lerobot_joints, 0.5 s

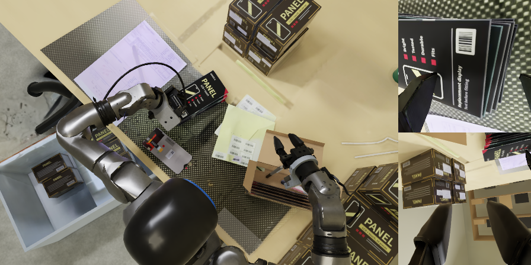R joints -103 -84 77 -12 -82 -37 -20, 316 -63 192, 41 71 -58, -82 56 10, 33. L joints 13 82 11 -22 4 -2 -56, 225 231 39, 34 -27 -90, -88 25 -41, 77. Camera 80 7 916, 15 13 -98, 65 -76 0
{"right_j1.pos": -102.8, "right_j2.pos": -83.7, "right_j3.pos": 76.7, "right_j4.pos": -11.6, "right_j5.pos": -82.1, "right_j6.pos": -36.7, "right_j7.pos": -20.3, "right_grip.pos": 41, "left_j1.pos": 12.5, "left_j2.pos": 82.2, "left_j3.pos": 10.8, "left_j4.pos": -22.2, "left_j5.pos": 4.1, "left_j6.pos": -1.6, "left_j7.pos": -55.9, "left_grip.pos": 95}

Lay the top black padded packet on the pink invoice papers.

{"right_j1.pos": -102.8, "right_j2.pos": -83.7, "right_j3.pos": 76.7, "right_j4.pos": -11.6, "right_j5.pos": -82.1, "right_j6.pos": -36.7, "right_j7.pos": -20.3, "right_grip.pos": 41, "left_j1.pos": 11.4, "left_j2.pos": 82.1, "left_j3.pos": 9.4, "left_j4.pos": -21.8, "left_j5.pos": 4.6, "left_j6.pos": -1.7, "left_j7.pos": -55.1, "left_grip.pos": 95}
